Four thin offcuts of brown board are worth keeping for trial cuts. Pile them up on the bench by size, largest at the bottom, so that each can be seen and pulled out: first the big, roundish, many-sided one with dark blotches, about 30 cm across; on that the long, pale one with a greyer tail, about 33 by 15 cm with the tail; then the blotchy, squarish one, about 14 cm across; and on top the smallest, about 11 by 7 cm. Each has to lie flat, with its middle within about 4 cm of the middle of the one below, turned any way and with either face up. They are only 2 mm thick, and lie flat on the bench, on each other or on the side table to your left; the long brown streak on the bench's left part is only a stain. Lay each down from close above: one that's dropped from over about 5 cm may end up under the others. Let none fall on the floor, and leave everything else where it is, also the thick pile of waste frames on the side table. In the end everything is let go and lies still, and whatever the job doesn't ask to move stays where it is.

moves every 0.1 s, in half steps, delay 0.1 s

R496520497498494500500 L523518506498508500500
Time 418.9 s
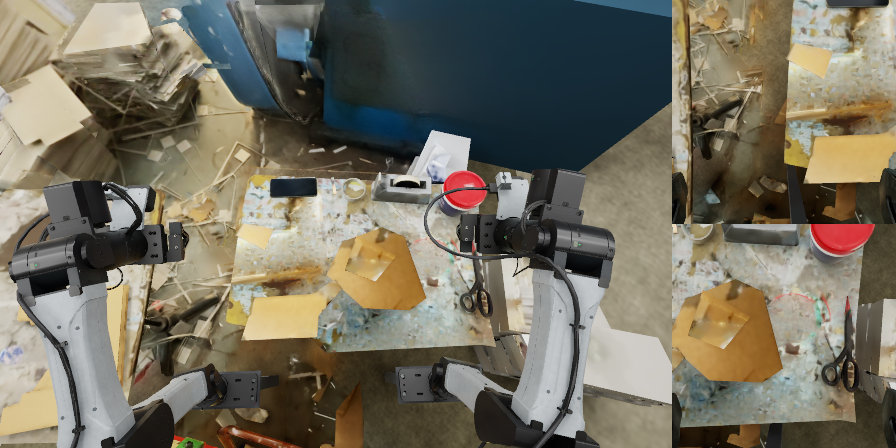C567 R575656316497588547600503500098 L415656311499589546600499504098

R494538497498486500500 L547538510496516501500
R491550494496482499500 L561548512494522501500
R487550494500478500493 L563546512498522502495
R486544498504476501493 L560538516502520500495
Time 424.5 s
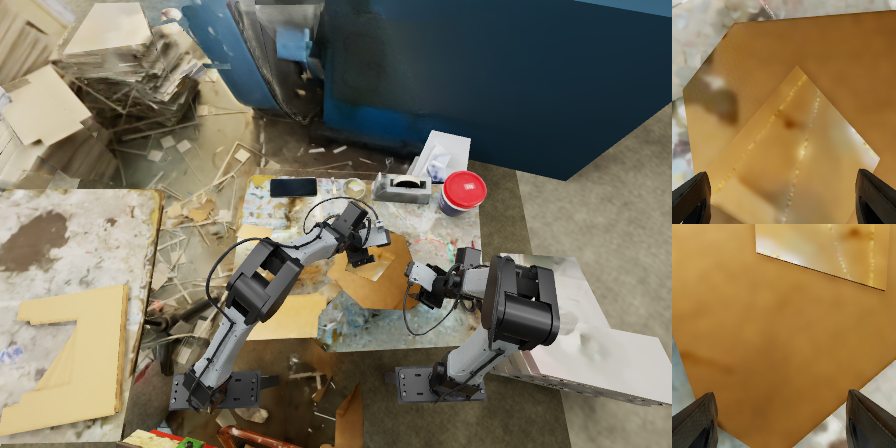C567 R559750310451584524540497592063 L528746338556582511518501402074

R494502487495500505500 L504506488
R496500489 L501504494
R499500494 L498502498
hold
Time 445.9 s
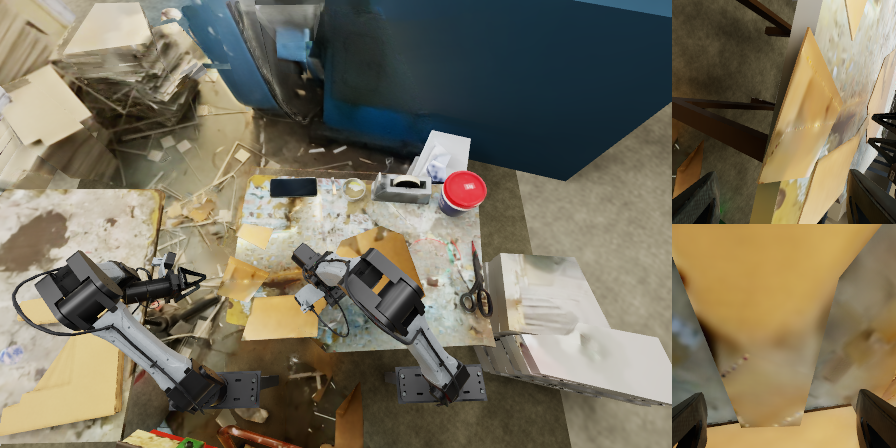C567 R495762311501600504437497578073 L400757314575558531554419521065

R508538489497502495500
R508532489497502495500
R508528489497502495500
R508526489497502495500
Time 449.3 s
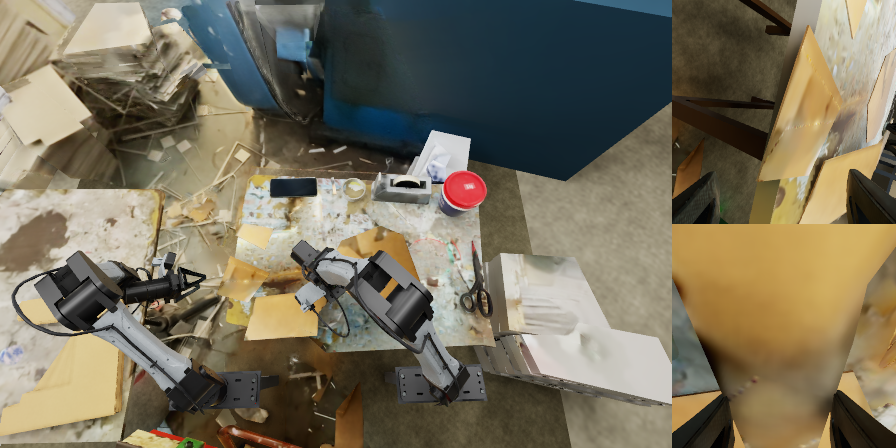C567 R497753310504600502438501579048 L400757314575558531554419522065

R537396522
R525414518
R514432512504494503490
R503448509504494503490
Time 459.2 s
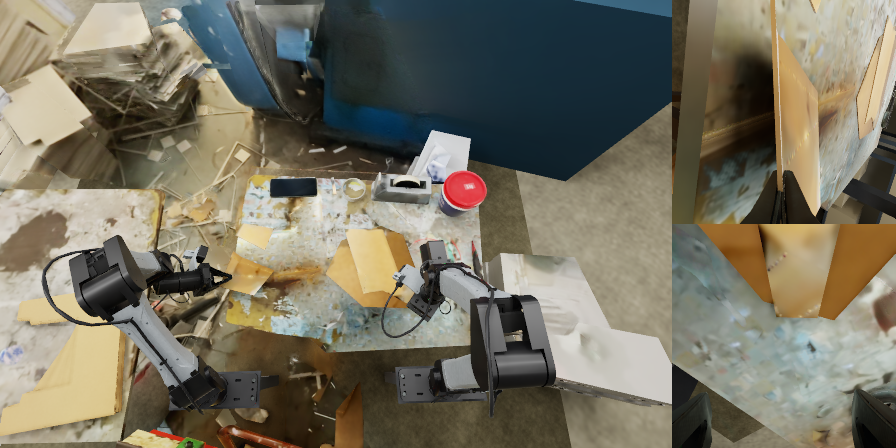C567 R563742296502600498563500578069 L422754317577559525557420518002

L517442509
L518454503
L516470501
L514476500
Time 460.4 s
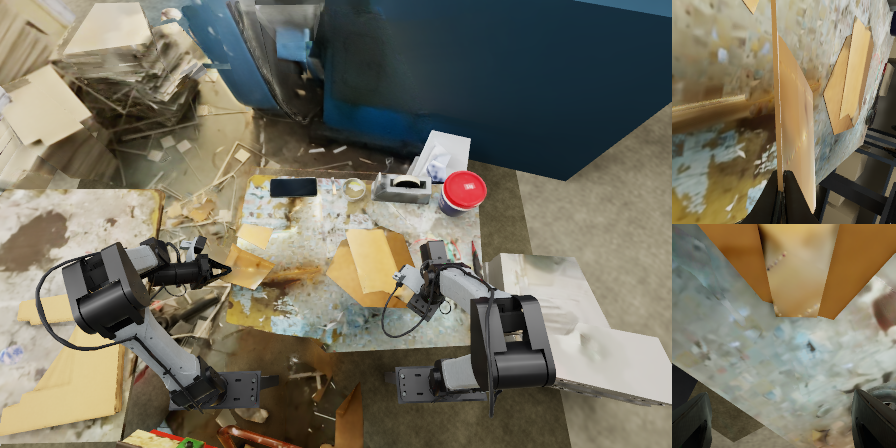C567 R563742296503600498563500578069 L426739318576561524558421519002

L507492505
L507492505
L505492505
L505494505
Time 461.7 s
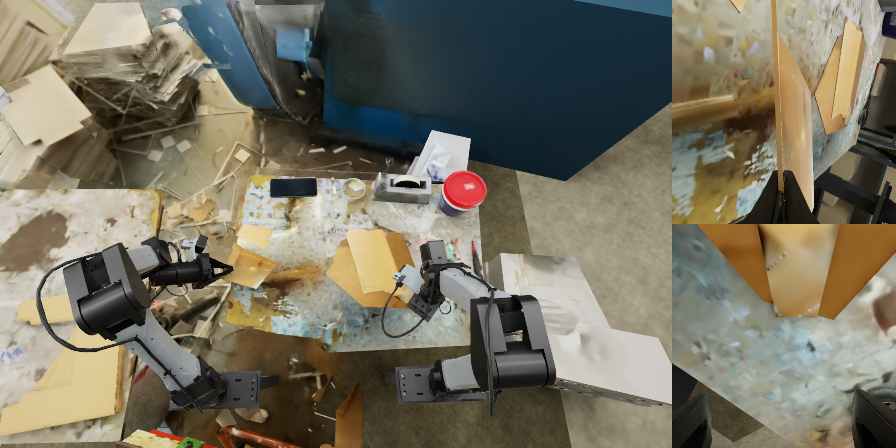C567 R563742296503600498563500578069 L428738318577559524555419519002

L552500506
L544502515506498501499
L542502519506496501499
L551502524506496501499
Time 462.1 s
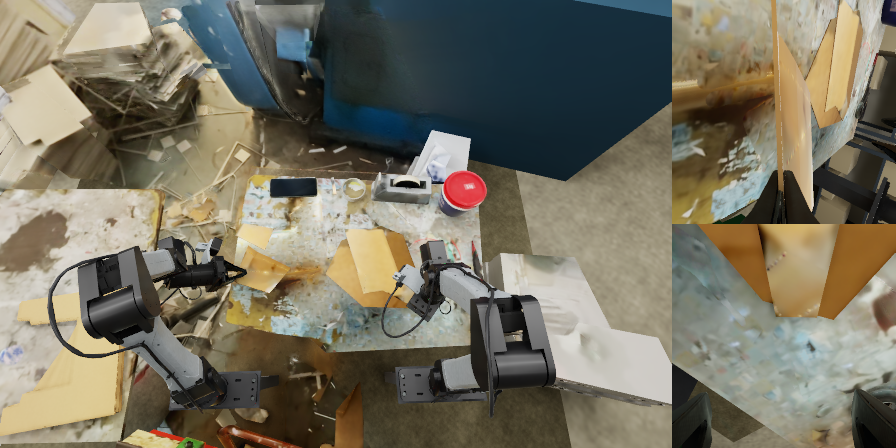C567 R563742296503600498563500578069 L438738316578559522556419519002

L560500528506494501499
L567498535508494501499
L568498541508494501499
L568498545508492501499
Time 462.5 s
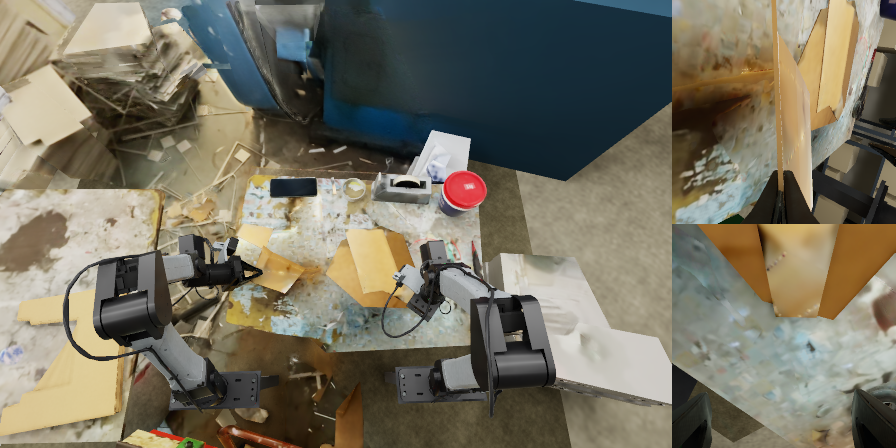C567 R563742296503600498563500578069 L450738316578559521556419519002

L569498548508492501499
L570498546508490503499
L569498550508490503499
L569498552509488506499
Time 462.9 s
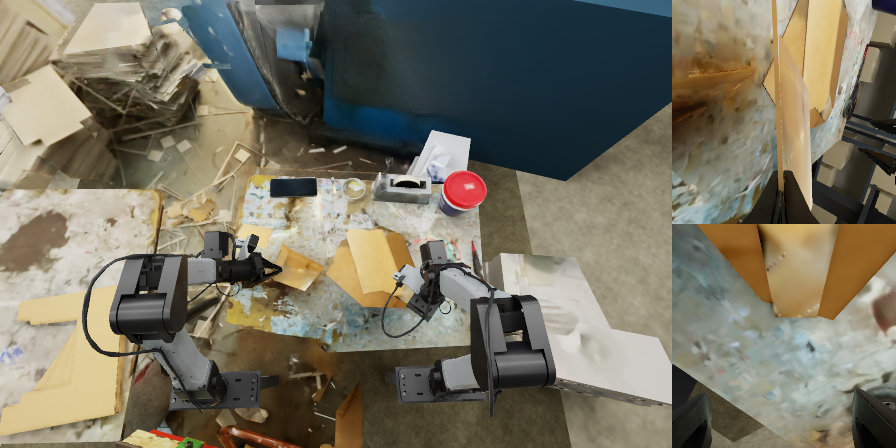C567 R563742296503600498563500578069 L464738318580557518554418519002

L568500553509488506499
L571502552509486506499
L573504550509486506499
L575508552509486506499
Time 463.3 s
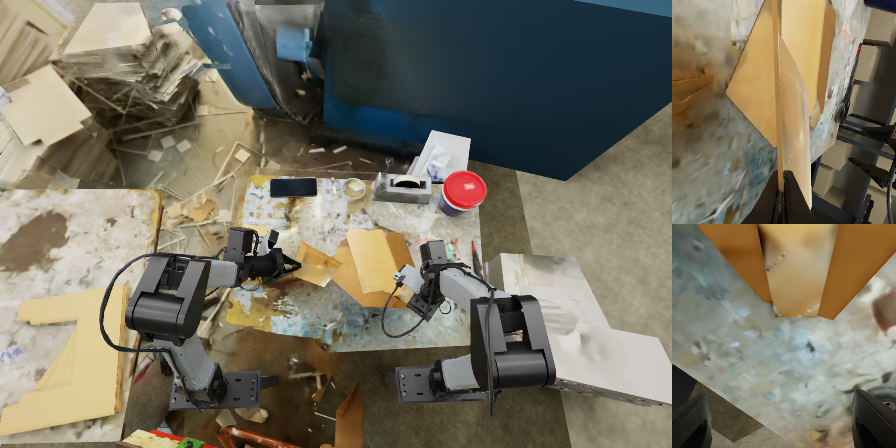C567 R563742297503600498563500578069 L477736320580557518554418518002

L576510555507486505499
L548508554509484506499
L550506555510484504499
L559506552510486504499
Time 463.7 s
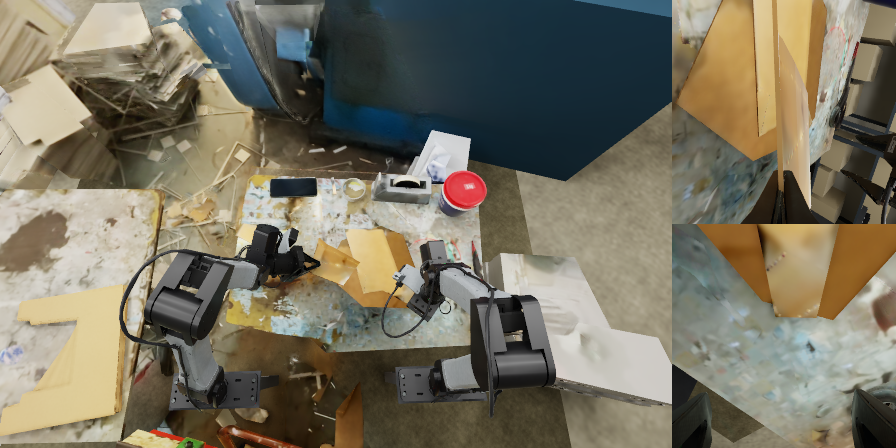C567 R563742297503600498563500578069 L490736322580558518555419519002

L544508552512488504499
L557506548512490504499
L563508547512488504499
L549510546510486504499
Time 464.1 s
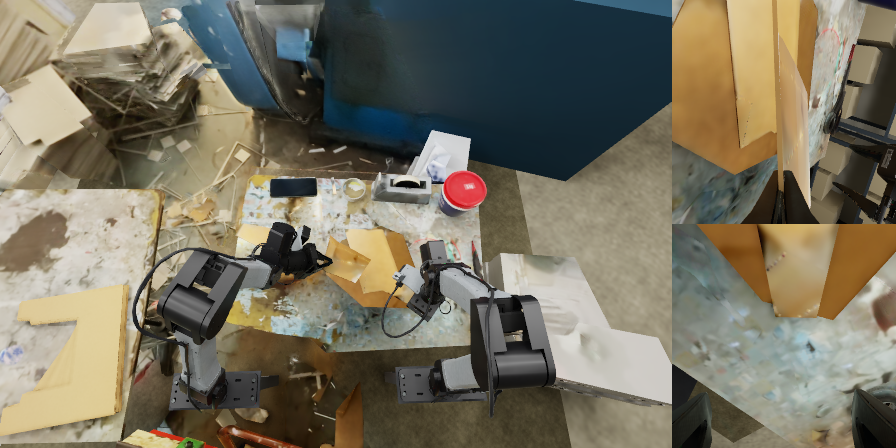C567 R563742297503600498563500578069 L500736324579558519555419520002

L558516544512488502499
L561524546510488502499
L547522546512488502499
L552532543512488500499
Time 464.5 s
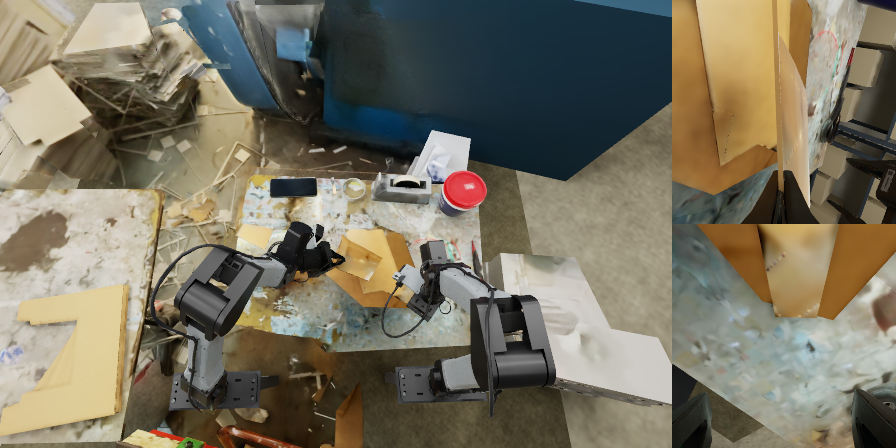C567 R563742297503600498563500578069 L510739325579559518556420520002

L554544541512488500499
L544540543512488500499
L543552537512488500499
L537552536514488498499
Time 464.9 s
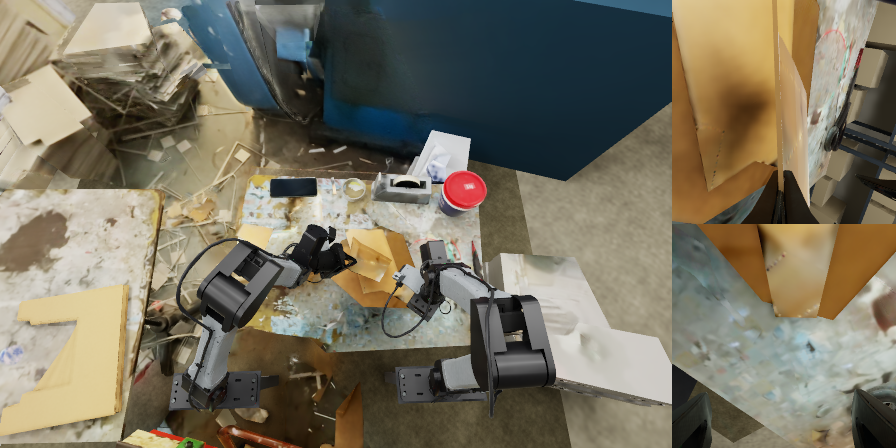C567 R563742297503600498563500578069 L516745325578560518556420521002

L532546540514488498499
L529548533514490498499
L525538534516490499499
L527536537517490497499
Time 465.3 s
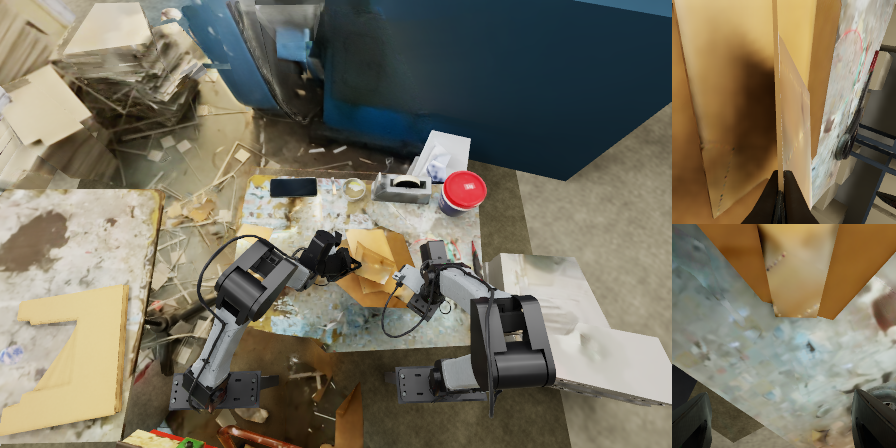C567 R563742297503600498563500578069 L520752325578560518557420522002

L523534534514490498499
L517528533514490498499
L516522529512490500521
L515520523512490500521
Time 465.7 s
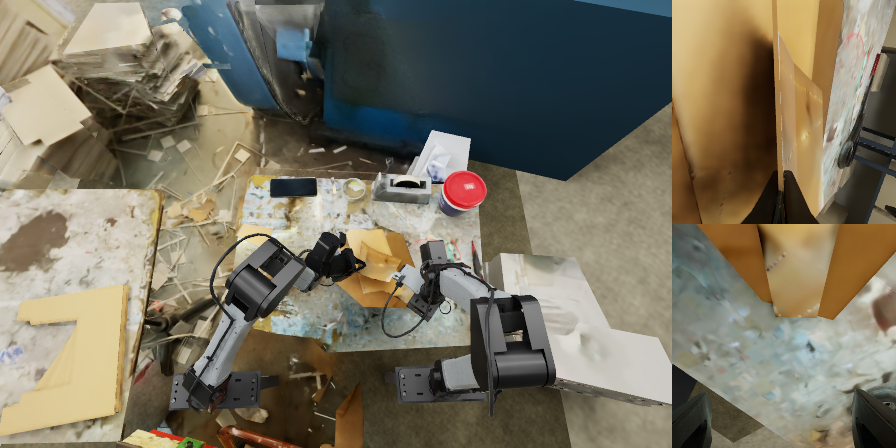C567 R563742297503600498563500578069 L523756326578559520556419520004

L517520519510490502516
L515514523512492500500
L516512527512492500523
L516514529512490500523
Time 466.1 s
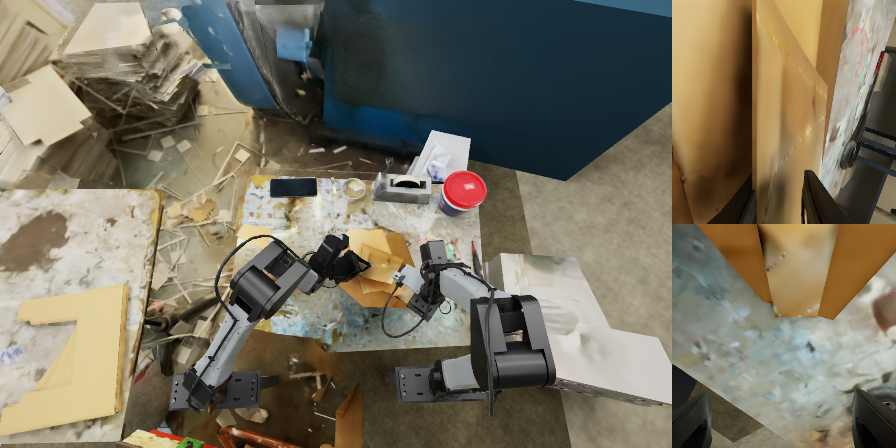C567 R563742297503600498563500578069 L525757325578559519556420520027

L514516529510490500512
L508516526510490500500
L504516525510490500500
L502514527510490500500
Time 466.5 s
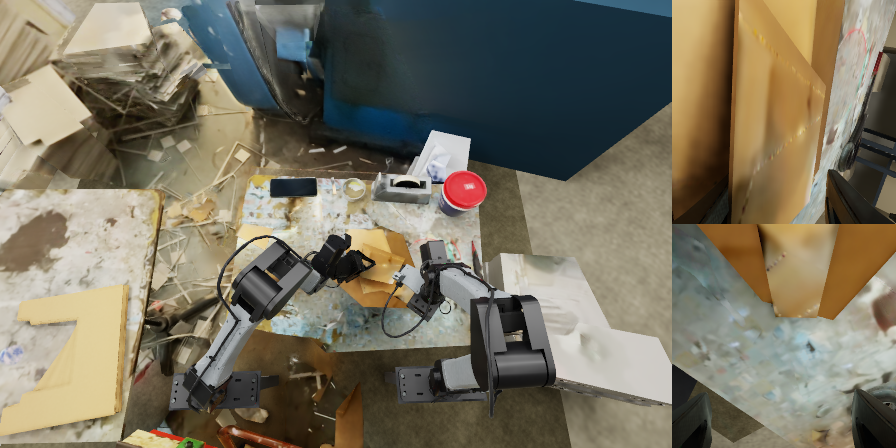C567 R563742297503600498563500578069 L527757326578559520556419520045

L502514527510492500500
L502514527512492500500
L500510522510494500500
L501502516508496499500
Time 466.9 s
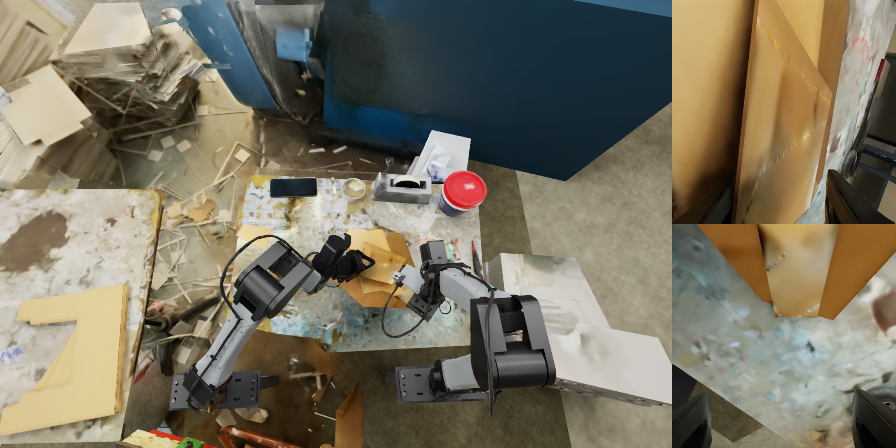C567 R563742297503600498563500578069 L527759327577559522556419520045

L504494513506498499500
L503492509
hold
hold
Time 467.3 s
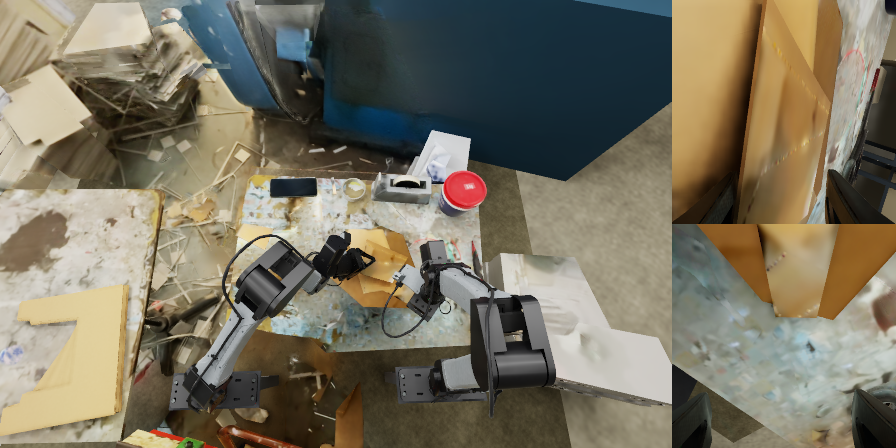C567 R563742297503600498563500578069 L527758329577558526555418518045

hold
hold
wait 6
R511500482502500502500 L475502490
R522500463503500505500 L450502482
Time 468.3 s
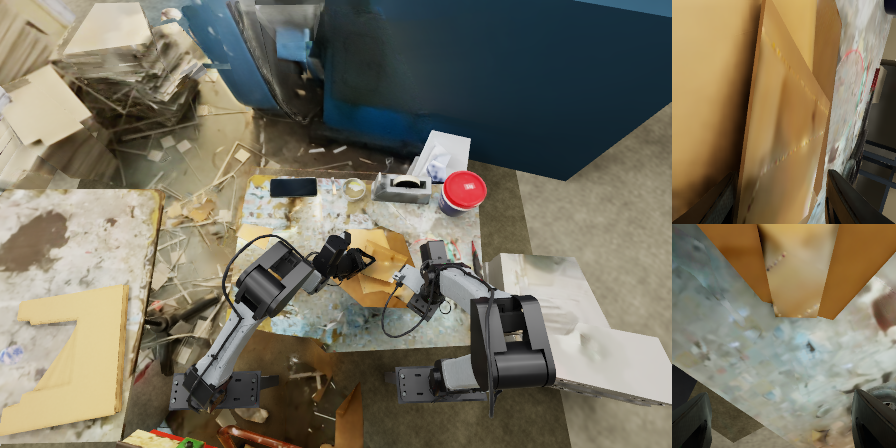C567 R563742296503600498563500577069 L527759329577558526555419518045

R528500450503500507500 L433500473
R528500450505496509500 L432480485
R515500472505494507500 L433468487
R504500488503492507500 L443448489505502495500
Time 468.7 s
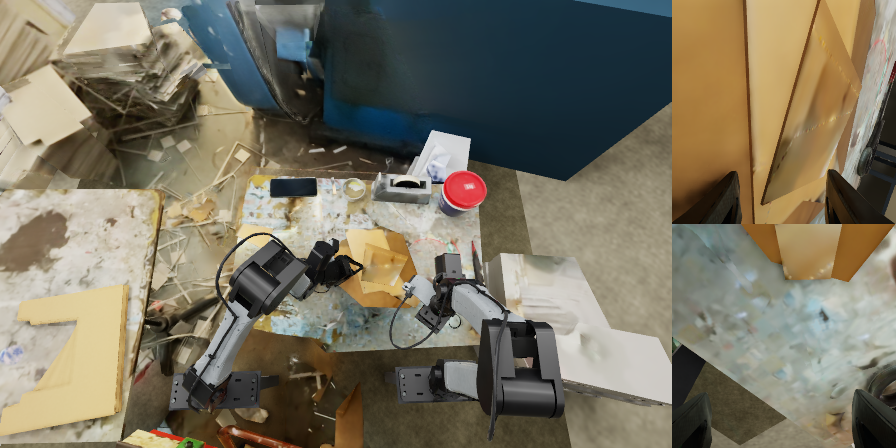C567 R569741288501600500566500575069 L516761324576561524557421521044

R496500501501492504500 L459428491507502495500
R493502503501494504500 L472408500509502491500
R493502503 L480400501508504491500
R496502501 L476406496505504495500
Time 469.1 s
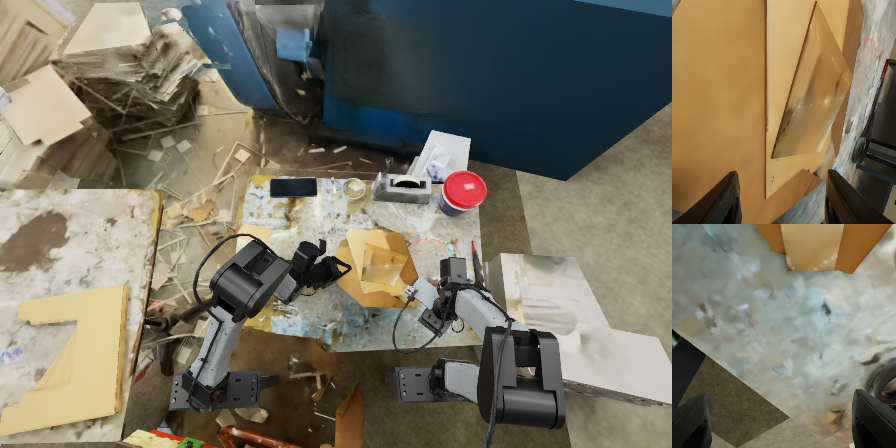C567 R569741287500600501564499576069 L509753322576560526556420520044

R496502499 L457442505493496507505
L439476516481490517505
L423502524472484526507
L418512529469480531505
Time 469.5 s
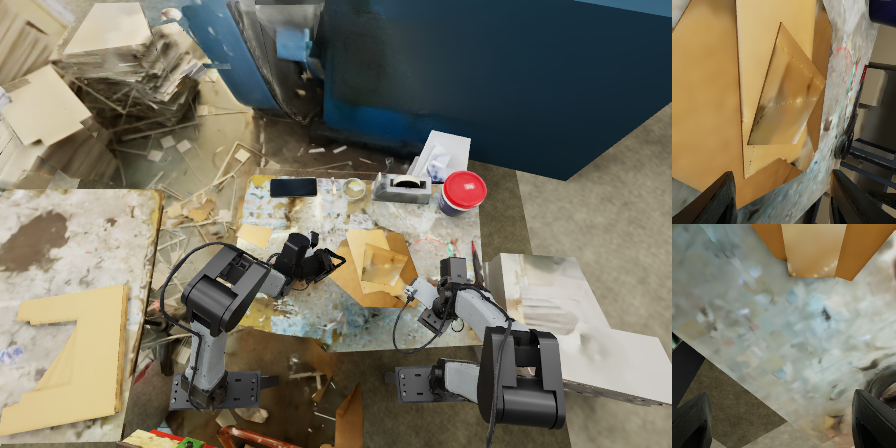C567 R569741288499600502563500577069 L502744324574562527558422523050

L420506532470478534507
L418502533472476534505
L414502533474474536507
L410504530474474536505
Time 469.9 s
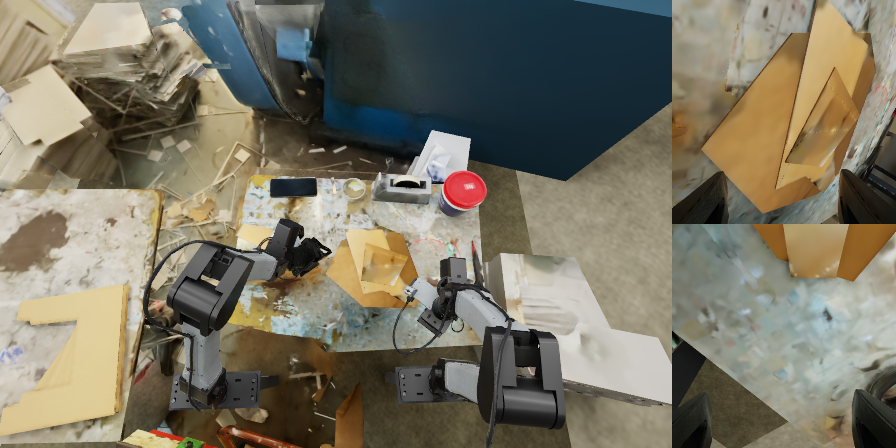C567 R569741288499600501563500578069 L491746331561576525565435540058

L410504528474472538507
L410502528476472539505
L408506528476470539507
L405512523476468539505
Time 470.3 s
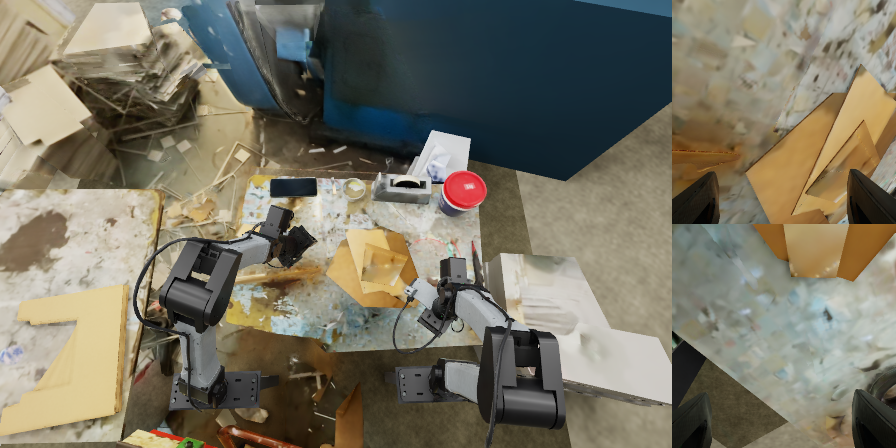C567 R569741288499600501563500578069 L479746338545586524568450554067

L401518521475464541507
L400526516473462540505
L398528514473462540507
L398524516477460541505
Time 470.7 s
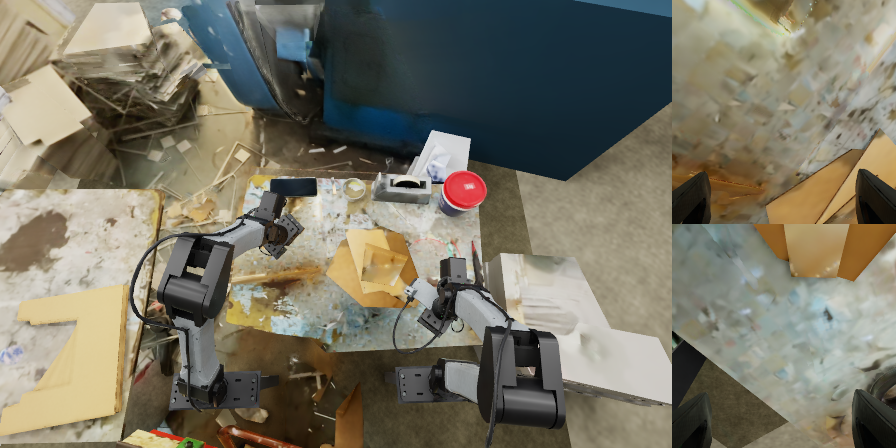C567 R569741288499600501563500578069 L467746345527593523566465566075

L398520518479460541507
L398518516481460542505
L398516518483458542500
L396516516485458544500
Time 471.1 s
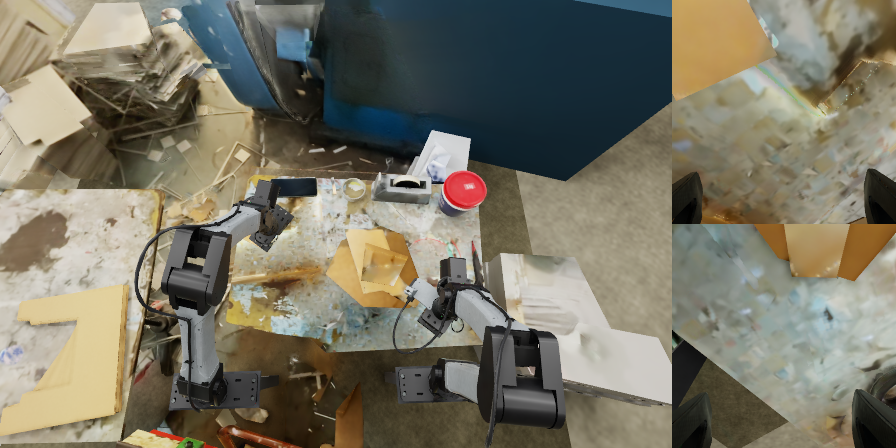C567 R569741288499600501563500578069 L453748352505598521558480579083

L421512501486468534500
L425512498487470532500
L430510497489472531500
L430508505491472529500
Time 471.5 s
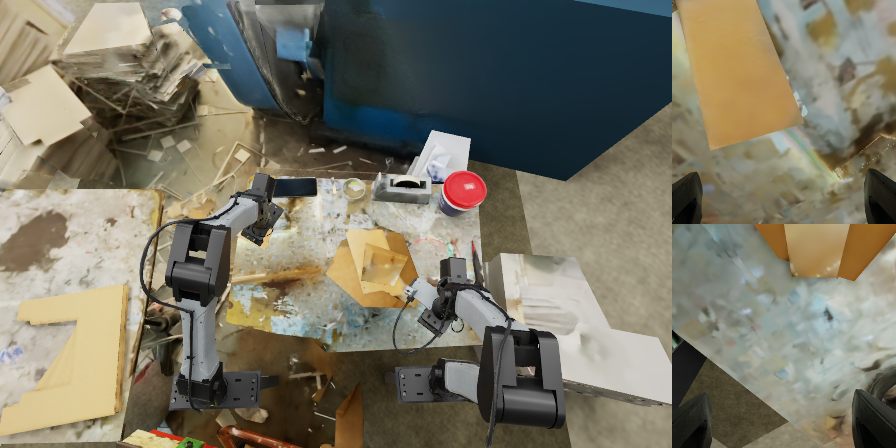C567 R569741288499600501563500578069 L445749355491598519551488585083

L442506497492476523500
L446506493491478521500
L453506492491480521500
L454506495493482519500
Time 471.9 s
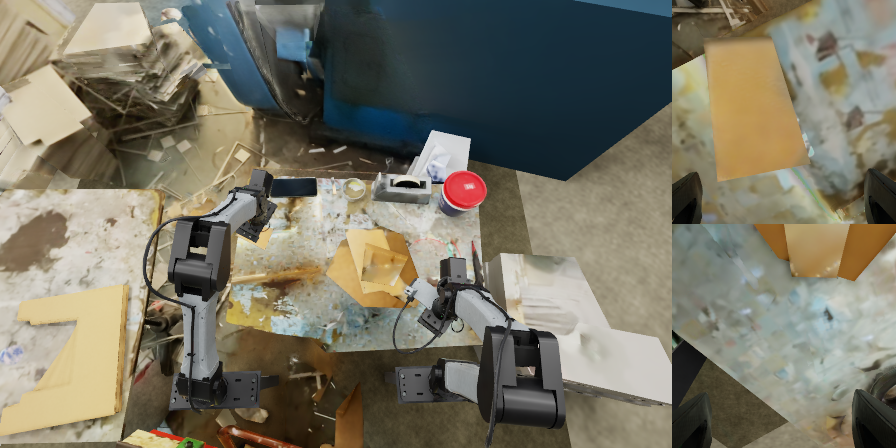C567 R569741288499600501563500578069 L439749358482597517544492589083

L457506491493482519500
L457506489493482517500
L459506493493484517500
L459506493493484517500
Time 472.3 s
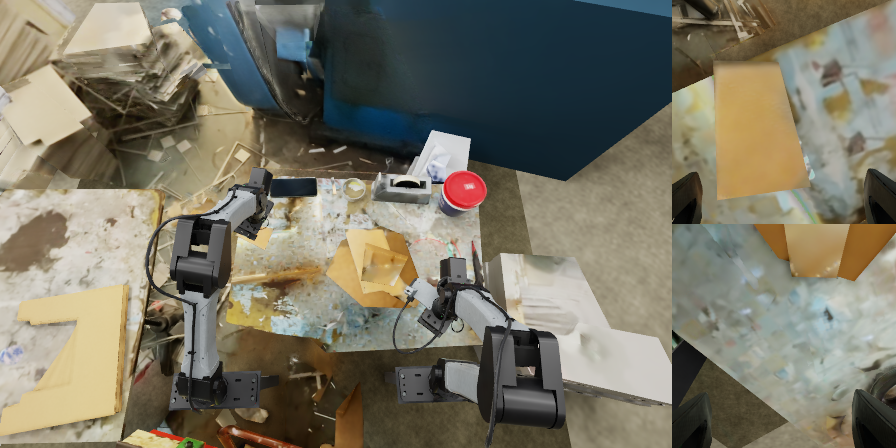C567 R569741288499600501563500578069 L436750359476596516540494591083

L461504492493486517500
L468504487494486513500
L472504485492488511500
L476504484492490511500
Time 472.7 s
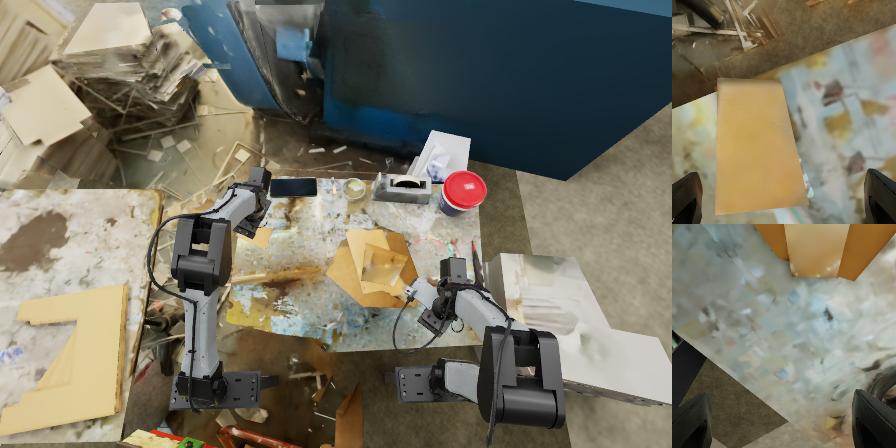C567 R569741288499600501563500578069 L434750360472595516537495593083

L478504484492492509500
L478504484492492509500
L478504484492492509500
L482504487493494507500
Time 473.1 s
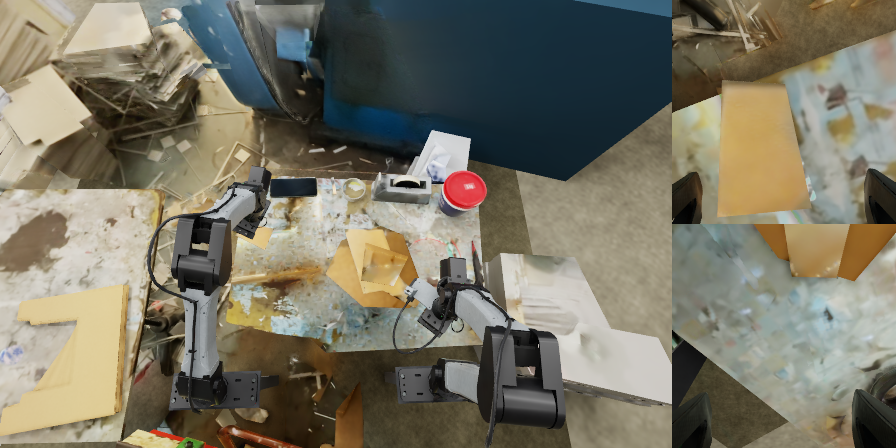C567 R569741288499600501563500578069 L433750360471594515536497593083

L487502490495496505500
L495500493
hold
hold
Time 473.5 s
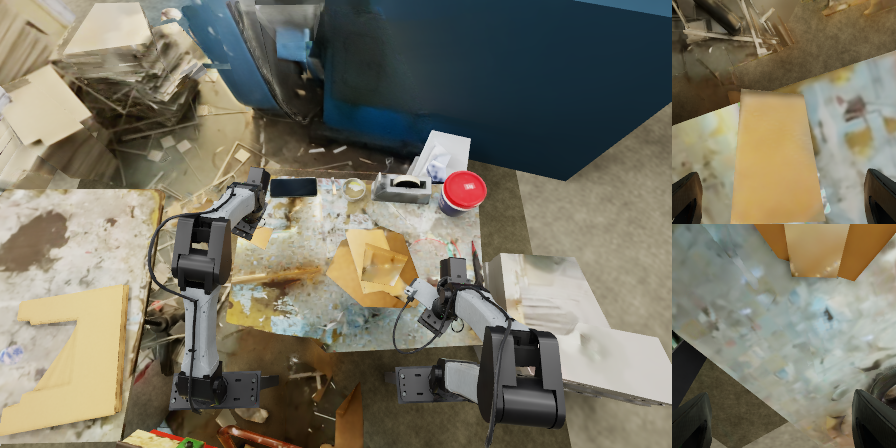C567 R569741288499600501563500578069 L431750358468594511534500594083

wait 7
L496522499502498500500
L492544497
L489560494500496500500
L485566490
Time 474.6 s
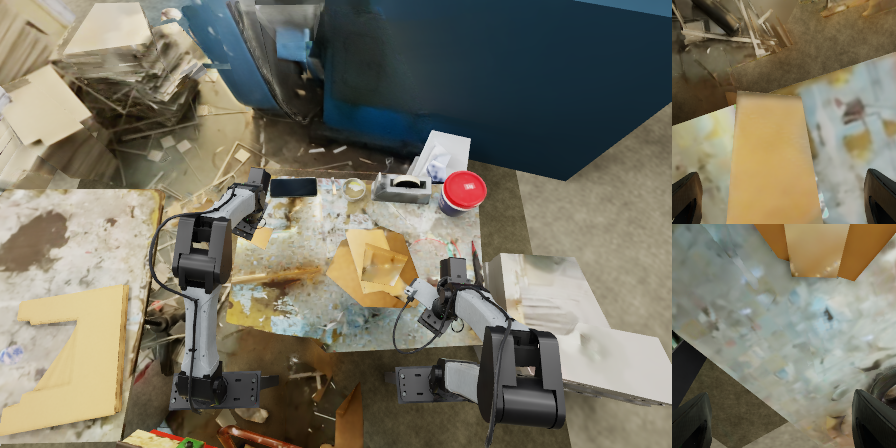C567 R569741288499600501563500578069 L431754359467594512534500594083

L484560487
L485538490
L491532494
L494528497
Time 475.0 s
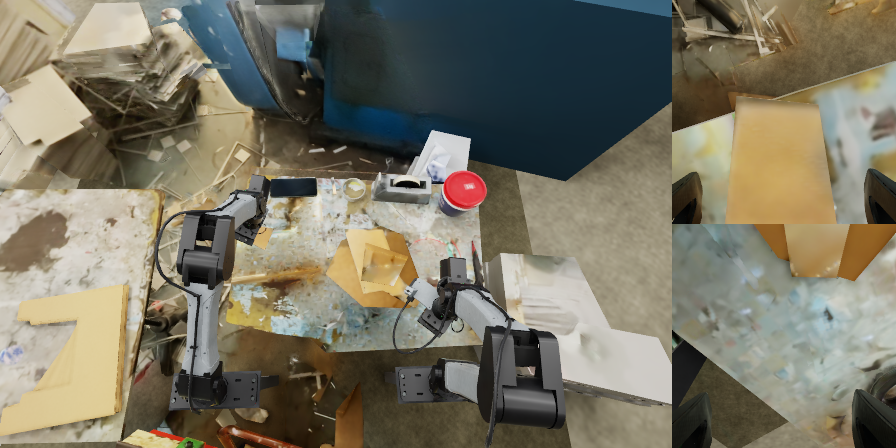C567 R569741288499600501563500578069 L429760358467594511533501594083

L495530495
L493530493
L495526493
L495524495
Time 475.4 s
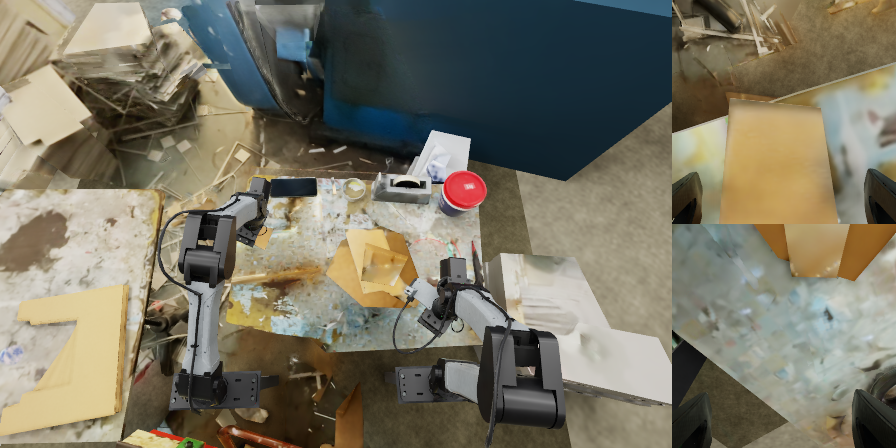C567 R569741288499600501563500578069 L429763358467594511533501594083

L495524495
L493522493
L493520493
L495514495
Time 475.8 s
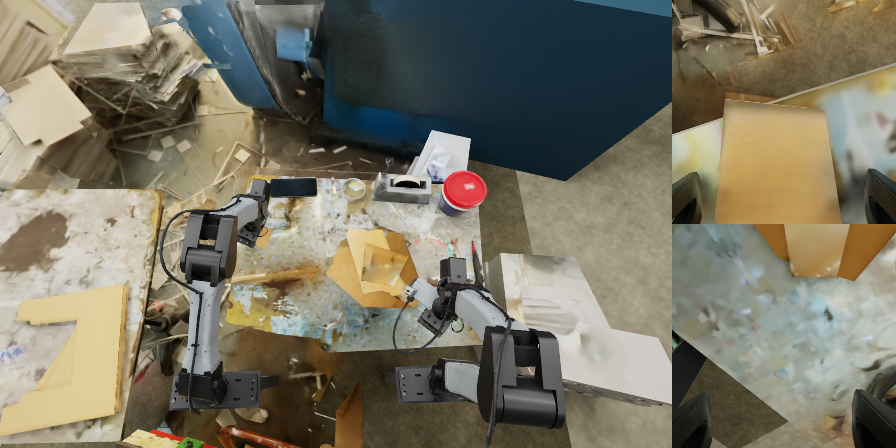C567 R569741288499600501563500578069 L429766358467594511533501594083

L495512495
L493512493
L493512493
L493510493
L493510493
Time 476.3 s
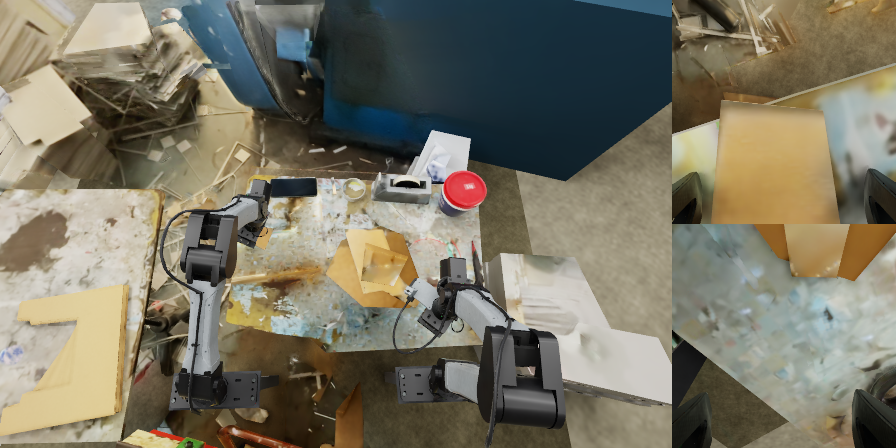C567 R569741288499600501563500578069 L430766358467594511533500594083

L493510491
L495510491
L495510491
L497510491
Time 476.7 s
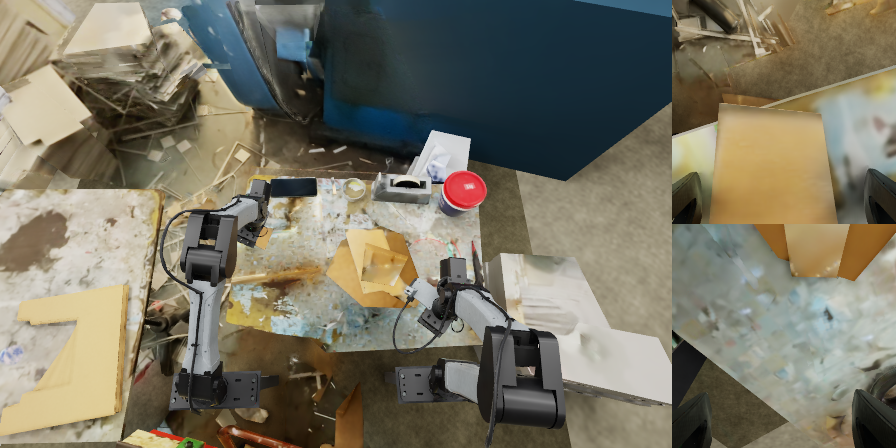C567 R569741288499600501563500578069 L429766358467594512533500595083

L497510491
L497510491
L497510491
L497510491498500498460
L497510491498500498460
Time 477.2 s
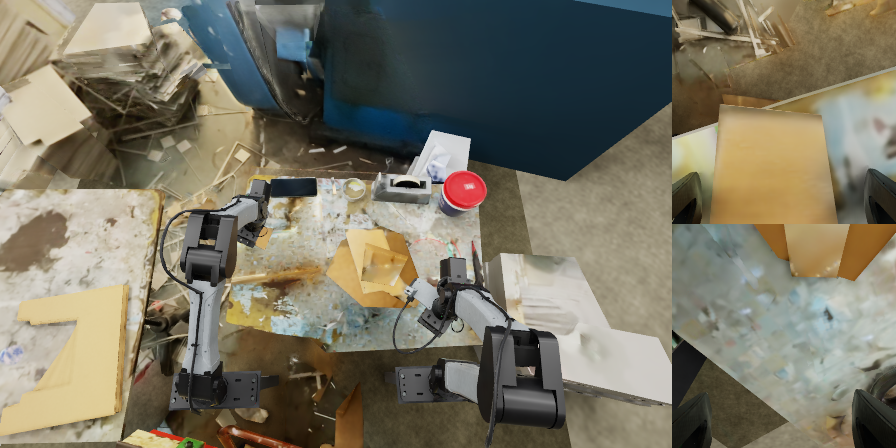C567 R569742288499600501563500578069 L429766358466593512533500595074

L500500500500500500460
L500500500500500500460
L500500500500500500460
L500500500500500500460
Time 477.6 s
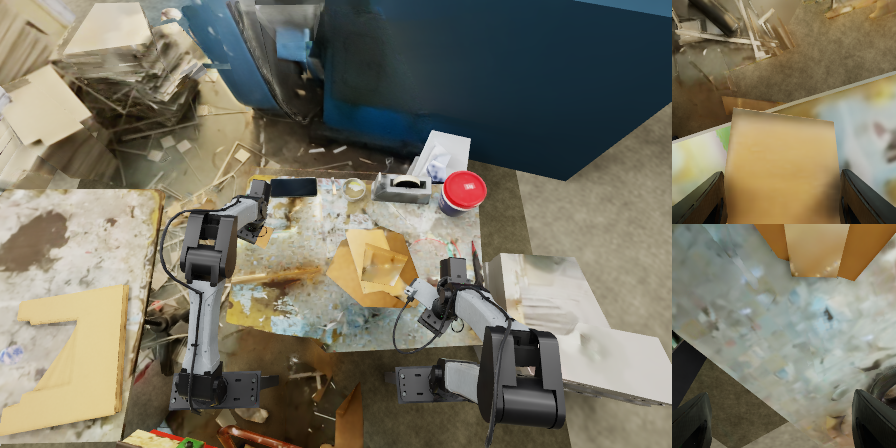C567 R569742288499600501563500578069 L429766359466593512532499595058

L500494500
L500488500
L502466498
L504446499
L513428496
L525408496
L525412506
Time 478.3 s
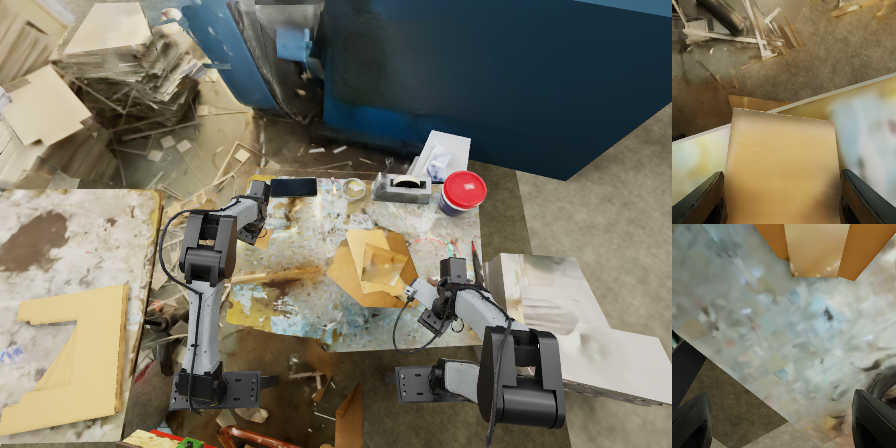C567 R569742288499600501563500578069 L428765356465593510532502595058

L520426511506500499490
L517446509
L515458506
L515458508
